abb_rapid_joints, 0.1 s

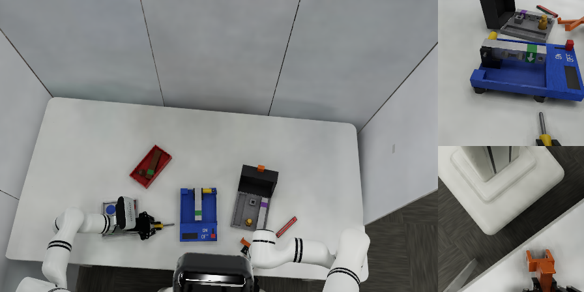R joints 41 99 -148 -111 -135 -90 119, 177 -128 39, 0 0 -100, 55 83 0, 14. L joints -7 -98 98 62 94 69 -80, 267 198 18, 14 -64 -75, -98 -21 0, 14. Camera 53 -22 1323, 37 2 -93, 6 -100 0
T_ROB_R: MoveAbsJ [40.8,99.2,-148.2,-110.8,-134.6,-89.8,119.5], vmax, fine, tool0;
T_ROB_R: g_MoveTo 13.9;
T_ROB_L: MoveAbsJ [-6.7,-98.2,98.1,62.1,93.9,69.4,-79.6], vmax, fine, tool0;
T_ROB_L: g_MoveTo 14.3;

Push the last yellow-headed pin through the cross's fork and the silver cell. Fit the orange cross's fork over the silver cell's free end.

T_ROB_R: MoveAbsJ [42.1,98.6,-146.3,-113.2,-132.5,-92.4,120.6], vmax, fine, tool0;
T_ROB_R: g_MoveTo 2.8;
T_ROB_L: MoveAbsJ [-5.8,-97.3,98.0,66.0,94.1,70.1,-82.1], vmax, fine, tool0;
T_ROB_L: g_MoveTo 0.0;
